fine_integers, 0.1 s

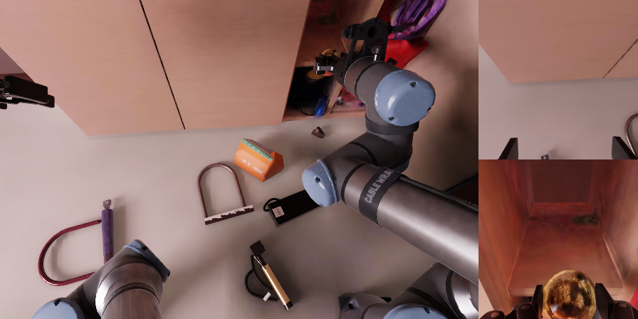R 606 -234 318, 88 7 -47, 9 -100 1, 53. L 373 384 408, 47 -2 -88, 1 -100 3, 88. Camera 72 -8 754, 48 2 -88, 1 -100 -1
60576,-23392,31816,-26548,-1195,-15999,5318,37327,38397,40768,30215,267,7578,8758

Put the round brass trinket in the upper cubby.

61615,-23157,31548,-26557,-1174,-15994,1364,37327,38397,40770,30215,266,7578,8760
